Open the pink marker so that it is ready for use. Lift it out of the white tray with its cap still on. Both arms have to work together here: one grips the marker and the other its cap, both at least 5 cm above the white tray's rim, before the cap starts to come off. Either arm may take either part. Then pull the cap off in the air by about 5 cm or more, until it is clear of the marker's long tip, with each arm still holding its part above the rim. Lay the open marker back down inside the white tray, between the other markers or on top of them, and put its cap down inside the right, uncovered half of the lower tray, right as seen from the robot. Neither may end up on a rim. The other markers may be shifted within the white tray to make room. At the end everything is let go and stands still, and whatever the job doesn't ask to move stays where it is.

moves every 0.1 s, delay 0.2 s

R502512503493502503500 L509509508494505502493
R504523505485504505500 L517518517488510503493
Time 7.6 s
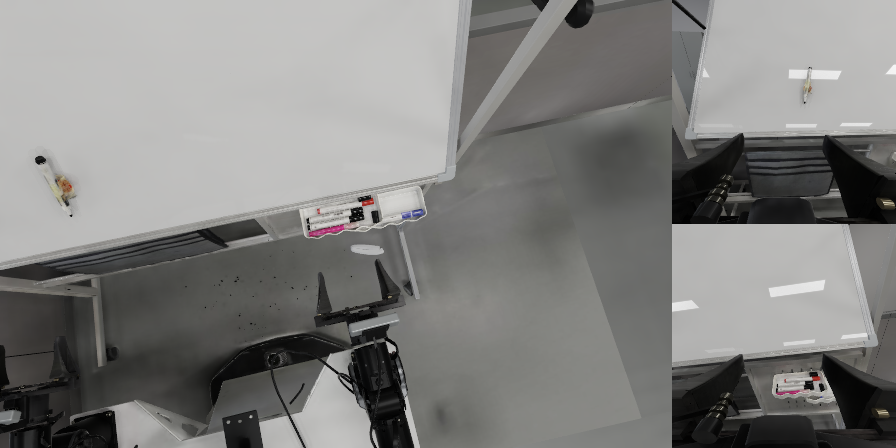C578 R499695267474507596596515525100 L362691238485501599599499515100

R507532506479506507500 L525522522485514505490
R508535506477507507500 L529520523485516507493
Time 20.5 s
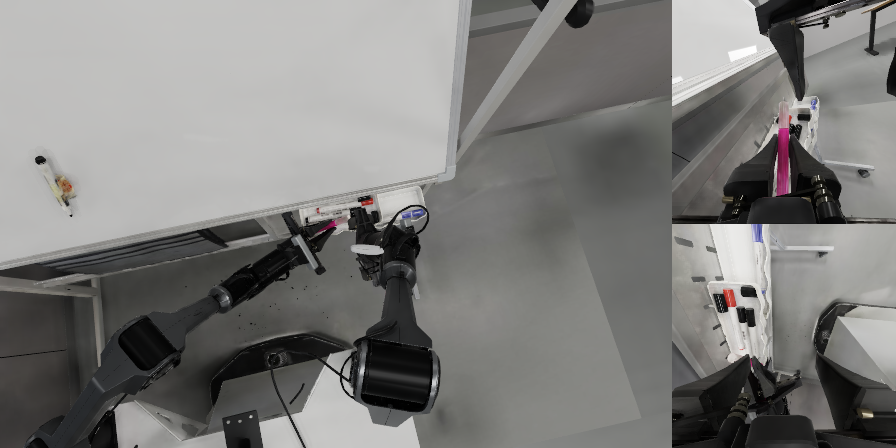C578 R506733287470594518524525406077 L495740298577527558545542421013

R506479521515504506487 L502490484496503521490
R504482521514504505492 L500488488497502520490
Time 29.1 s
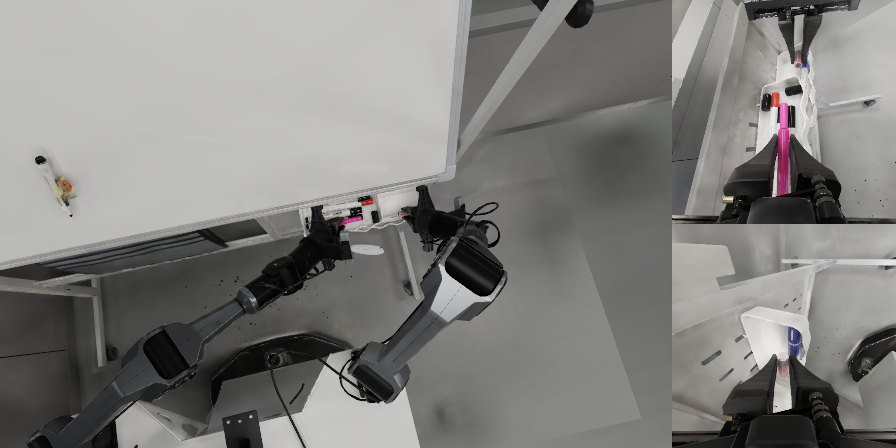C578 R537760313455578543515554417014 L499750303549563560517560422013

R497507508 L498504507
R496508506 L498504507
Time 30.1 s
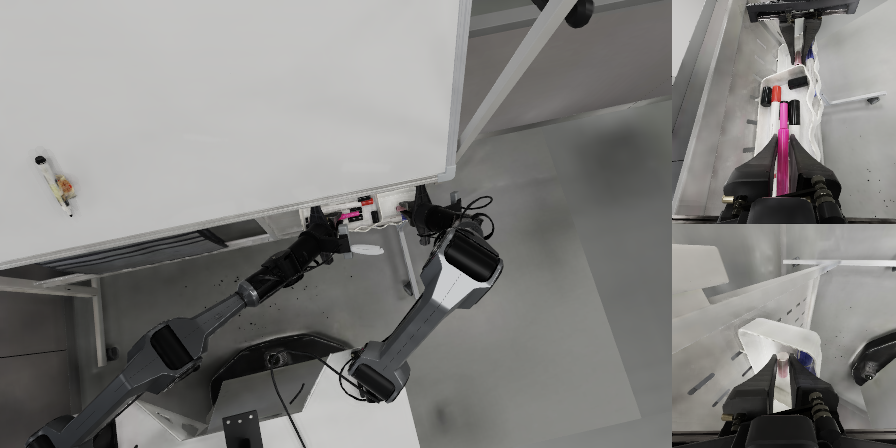C578 R537764317454578543515554417014 L498753306548564560517560422013

R498500501
hold
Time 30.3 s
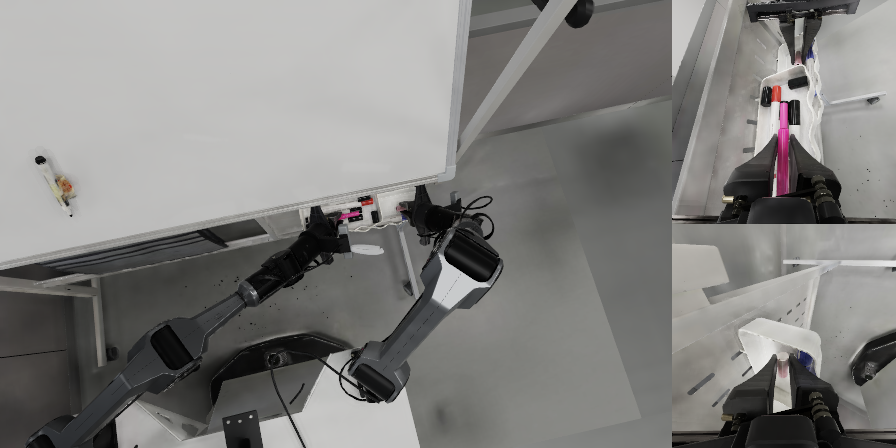C578 R537764317455578543516554418014 L498753306548564560518560422013

hold
hold
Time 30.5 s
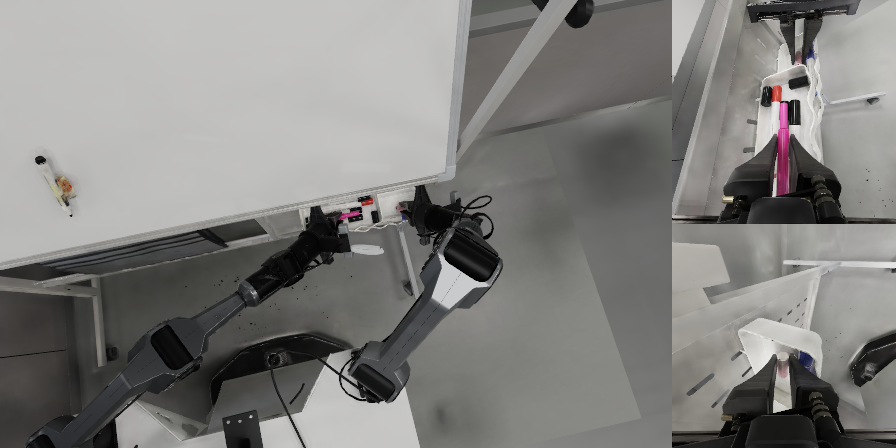C578 R537764318455578543516554418014 L498753306548564560518559422013

hold
R499499499500500501514 L500500500500501500514
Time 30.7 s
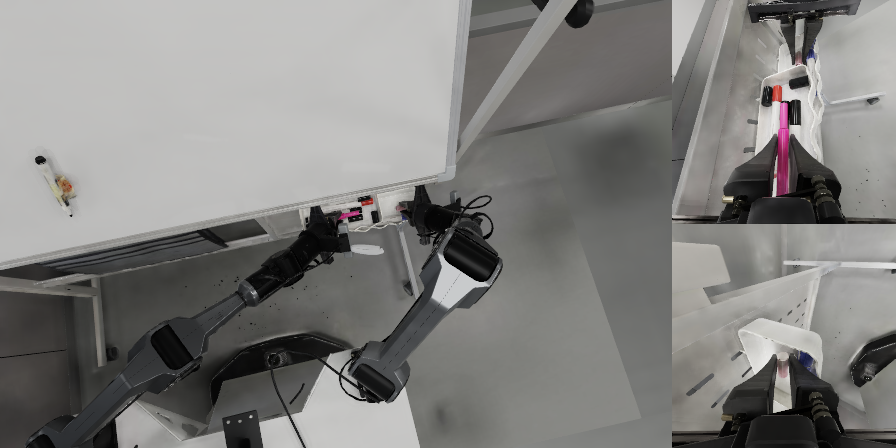C578 R537764318455578543516554418014 L498753306548564560518559422013

R499499500500500501513 L500499500500501500512
R499499500500500500510 L500499500500501500508
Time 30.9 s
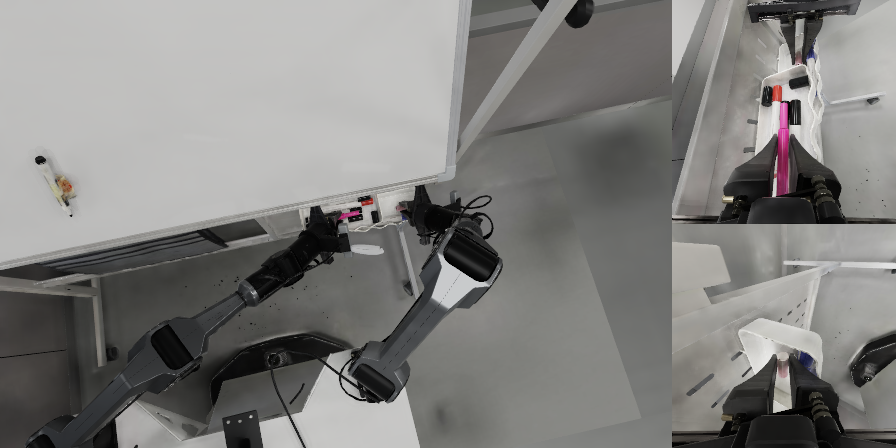C578 R536764318455578543516555418020 L498753307548564560518560422019

R499502497 L500502498
R499502497
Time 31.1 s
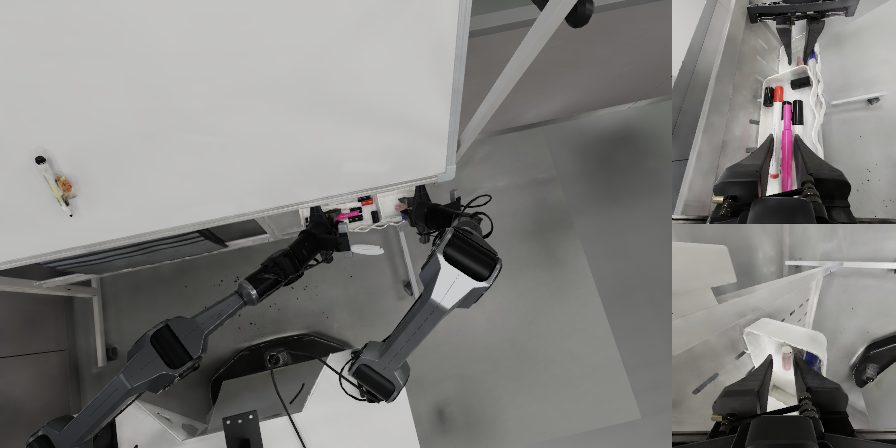C578 R536764318455578544516555418025 L498753307548564560518560422023

R499502497
R499501497 L500501498
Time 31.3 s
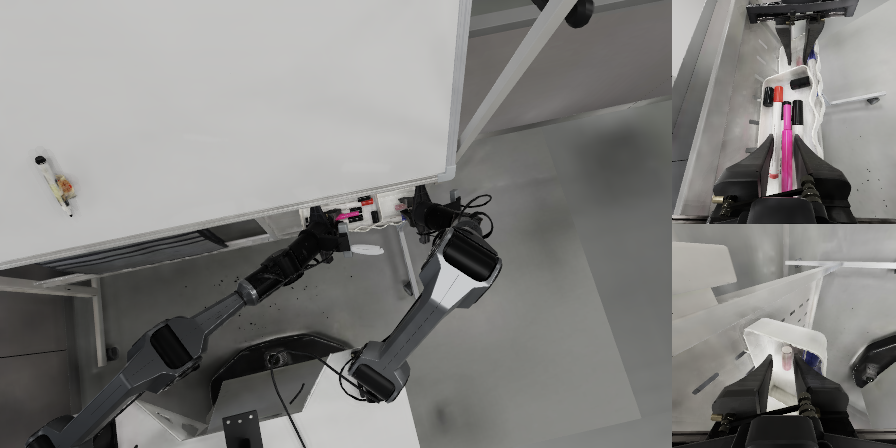C578 R536764318455578544516555418025 L498753307548564560517560422023

R500500497 L499500498
R503494493 L496495490
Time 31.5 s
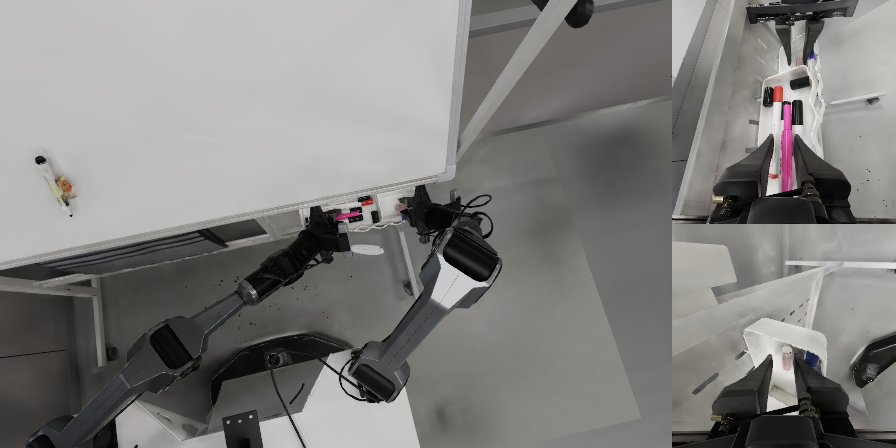C578 R536764318455578544516555418025 L498753307548564559517559421023

R507488489 L492490483
R511479481 L492485474
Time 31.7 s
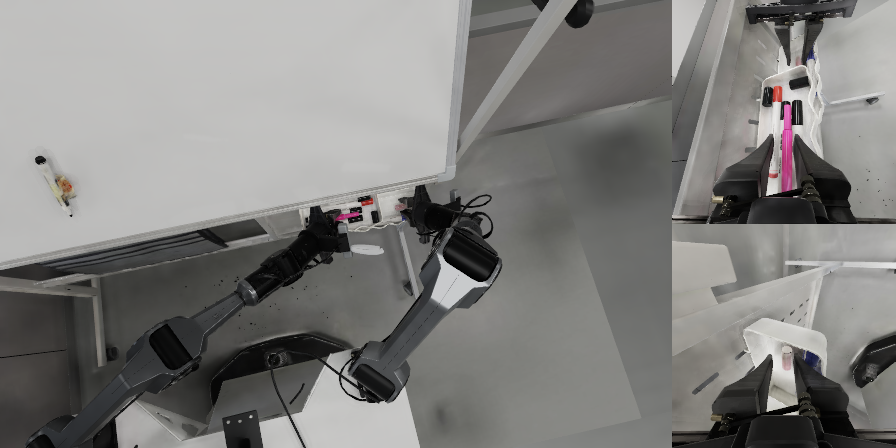C578 R536763318455578544516555418025 L497753306548565559518559421023

R514473476 L496480471
R514473475 L501479469502501497500
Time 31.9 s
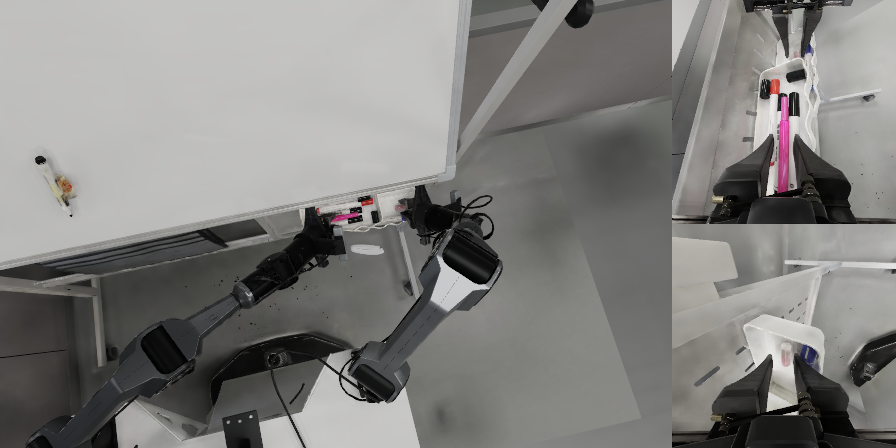C578 R537761316455578543517555418026 L493752303546566559518558421023

R509481484 L504484478502501498500
R508483488 L501488483
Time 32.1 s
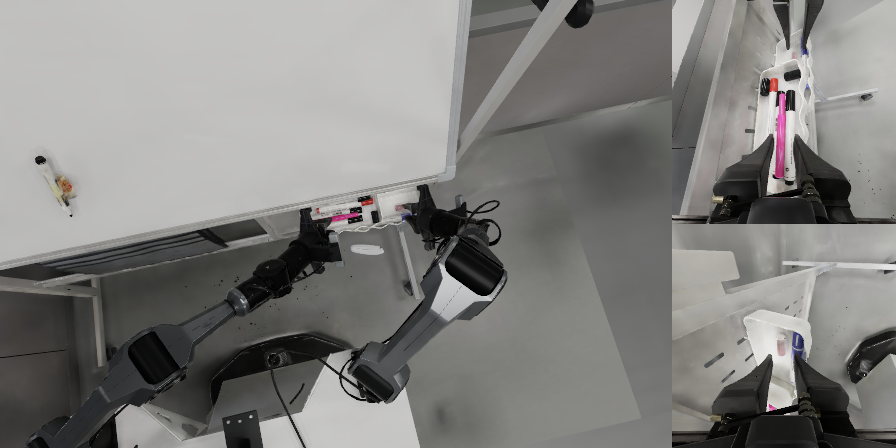C578 R539757310455579542517554417026 L494748297548564559519559421023

R506482491 L498491486
R506481491 L495493487
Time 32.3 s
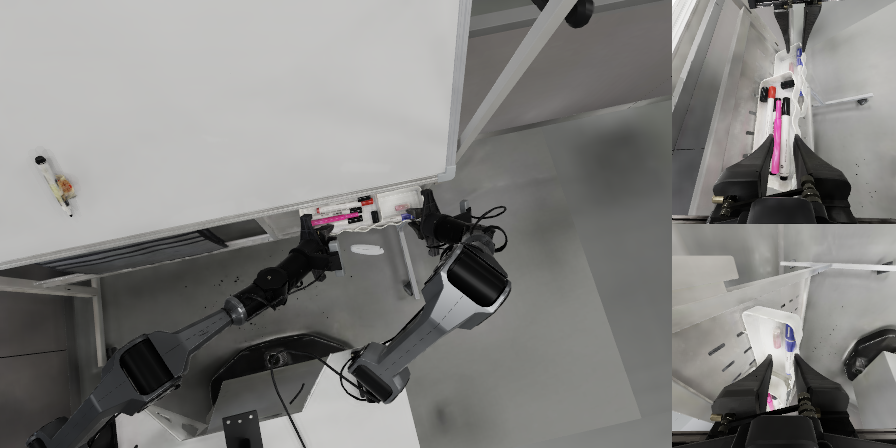C578 R540756308455579542517553417026 L494746295550564559519559421023

R506483493 L496493489
R505485494 L496494492502498502500
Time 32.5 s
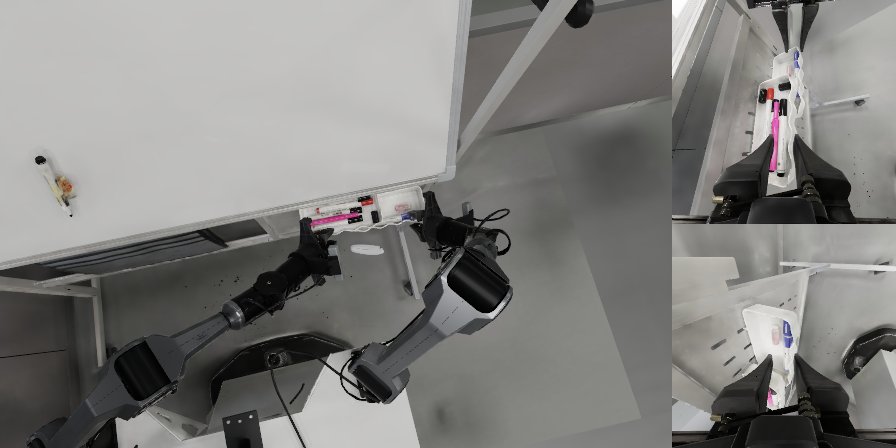C578 R541753306455579542517553417026 L494745291550564558519558421023

R505487496 L495495495503498502500
R504487496 L494496496503498502500
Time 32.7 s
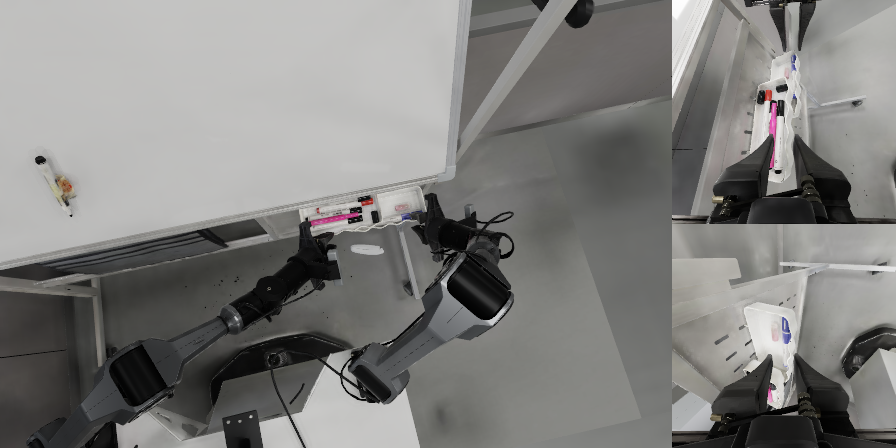C578 R541752305455579542517554417026 L494744290551564558518558420023

R504488496 L494496496503497502500
R504488496 L494496497503497502500
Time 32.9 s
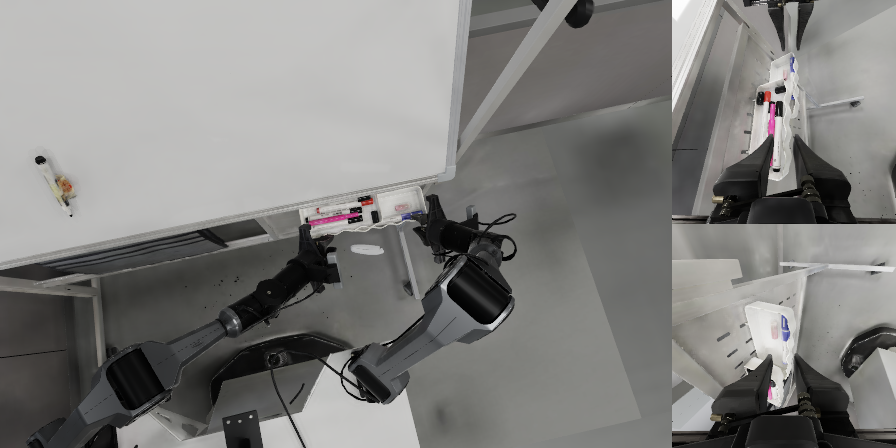C578 R542750304455579542517554417026 L494744288551564558518558420023

R504490498 L495496499503497503500
R503492500 L495497502503496503500
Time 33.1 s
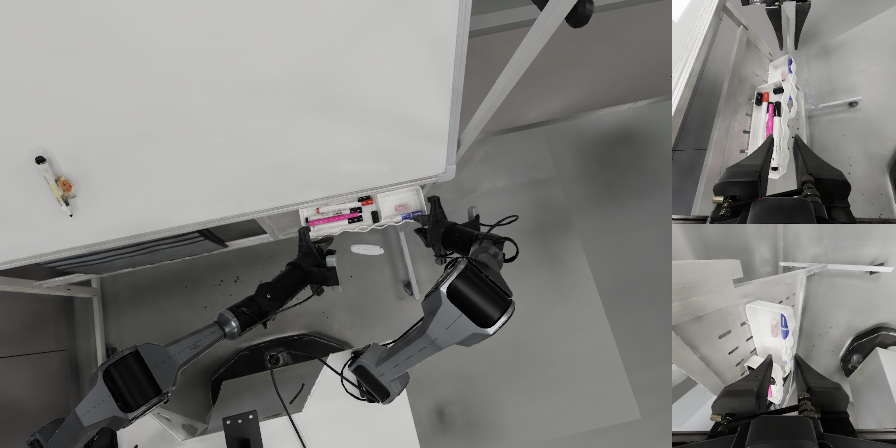C578 R542749303455579542517554417026 L494743286553564556517557420023

R502493501 L494498505504496503500
R502494502 L493500506503496503500
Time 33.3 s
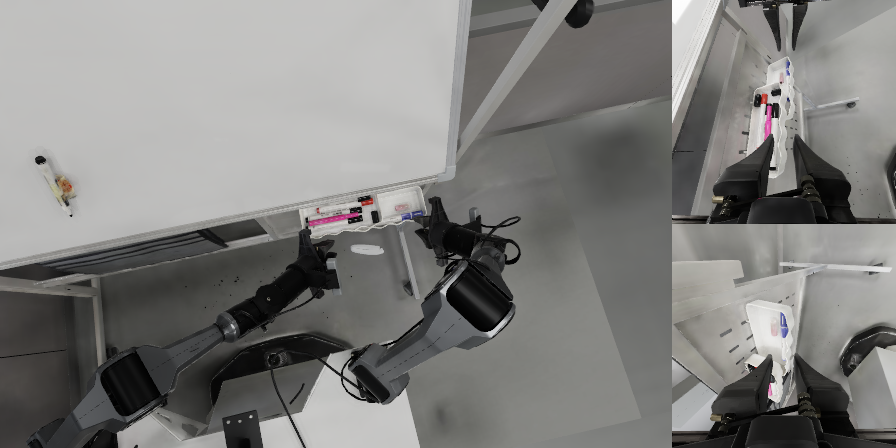C578 R543749302455579542518554418026 L494743285553564556516557420023

R502494502 L493500507503495503500
R502496502 L493499507504496503500
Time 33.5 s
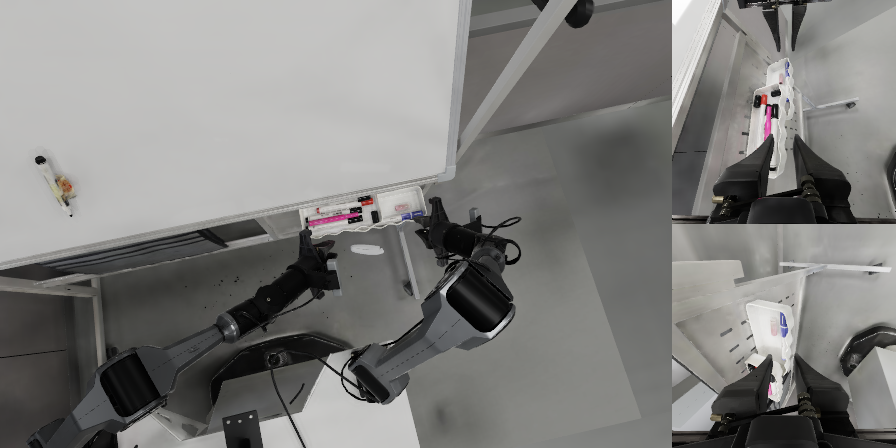C578 R543748302455579542517554418026 L494743285553564556517557419023

R502497502 L494499506503496502500
R502498502 L494499506502496502500
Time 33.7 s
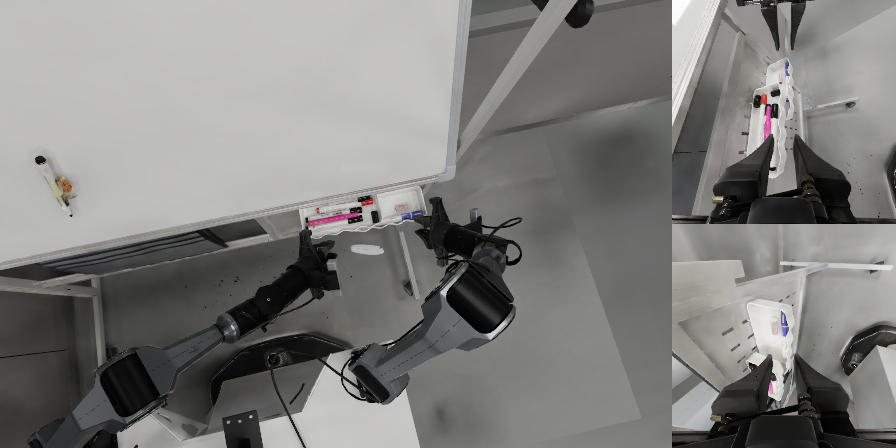C578 R543748302454578542516554418026 L494743285552564557517558420023

R502498503 L496500504502497502500
R501499502 L498500503
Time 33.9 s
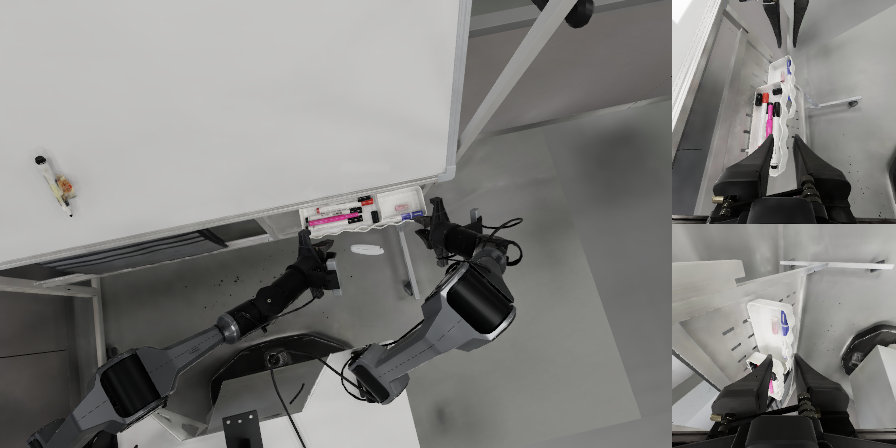C578 R543748302454578543516554418026 L493743286551563558518559421023

hold
hold
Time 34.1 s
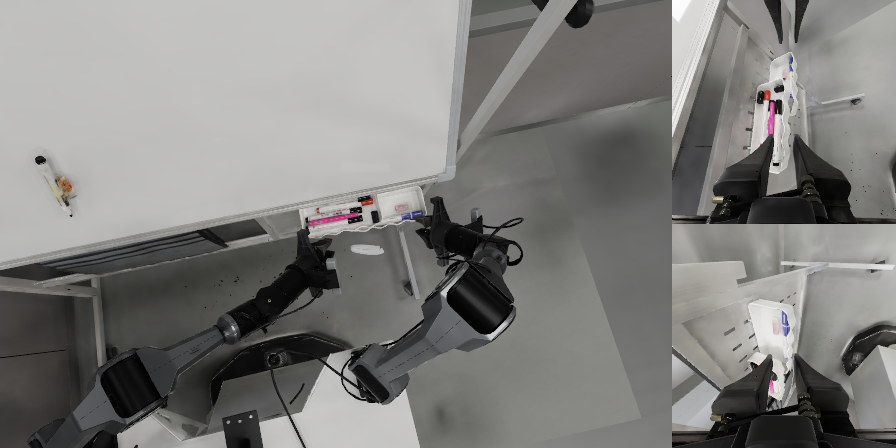C578 R543747302455578543516555418026 L493743287549563560518560422023

hold
hold
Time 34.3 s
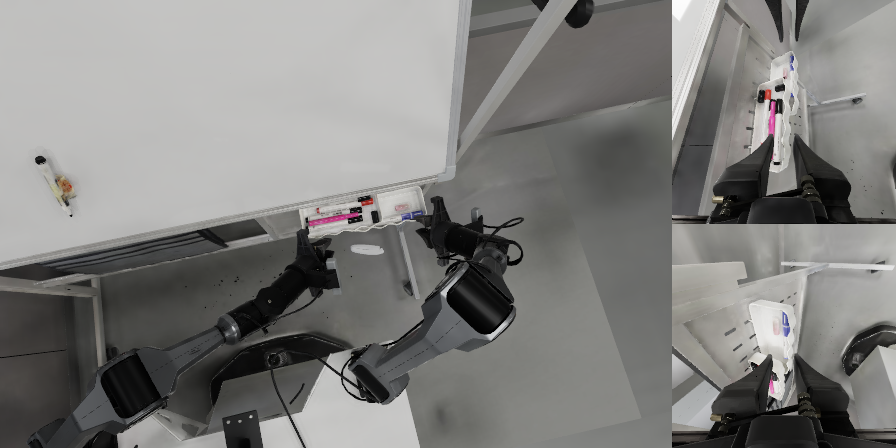C578 R543747302455578543516555418026 L493742287549563560518560422023

hold
hold
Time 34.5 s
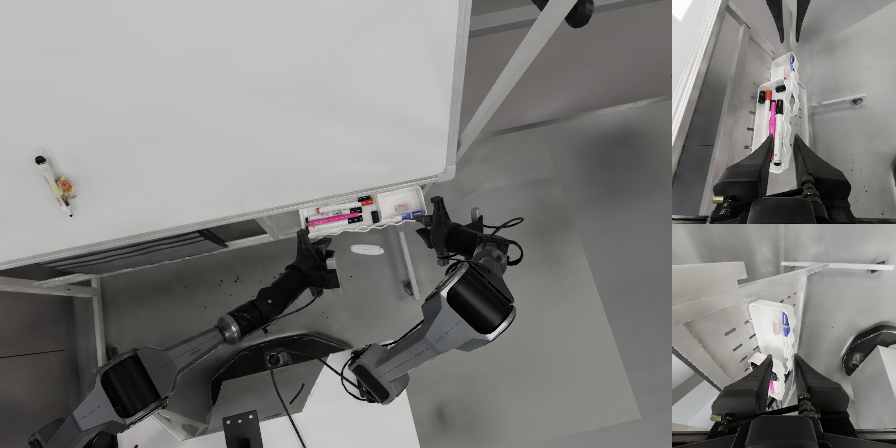C578 R543747302455578543516555418026 L493742287549563560518560422023

hold
hold
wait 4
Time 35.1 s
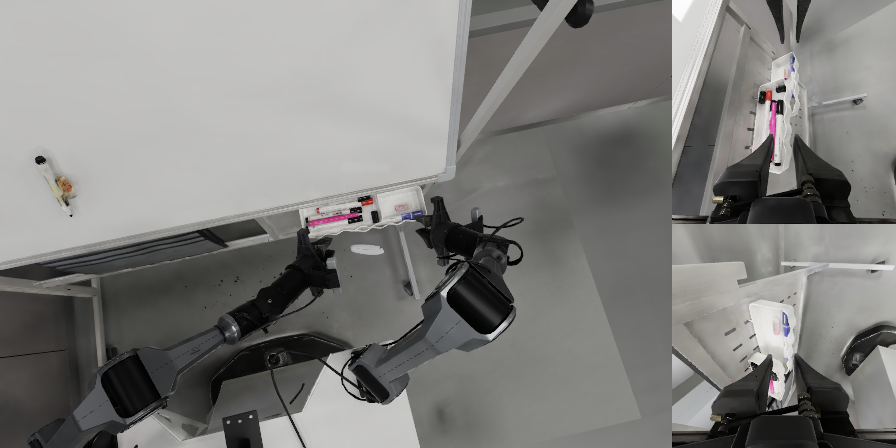C578 R543747302455578543516555418026 L493742287549563560518560422023

hold
hold
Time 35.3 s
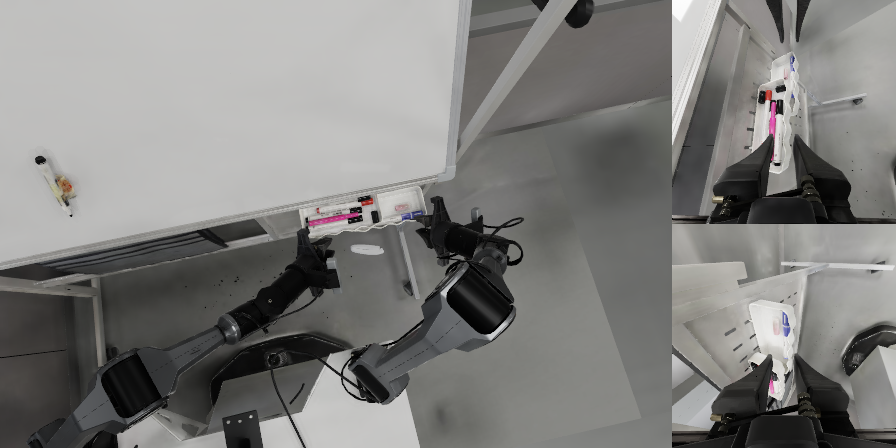C578 R543747302455578543516555418026 L493742287549563560518560422023

hold
hold
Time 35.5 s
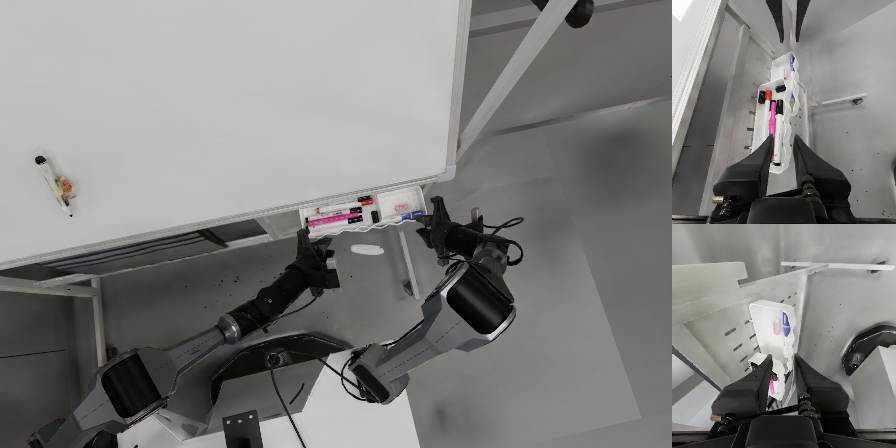C578 R543747303455578543516555418026 L493742287549563560518560422023

hold
hold
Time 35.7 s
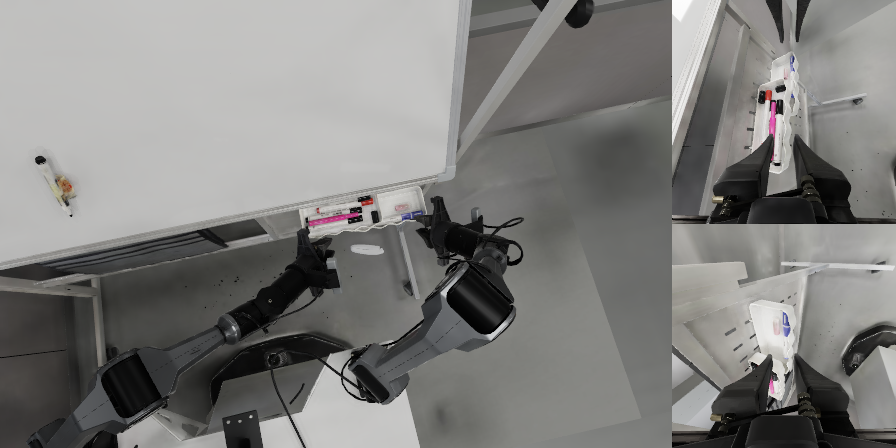C578 R543747303455578543516555418026 L493742287549563560518560422023

done
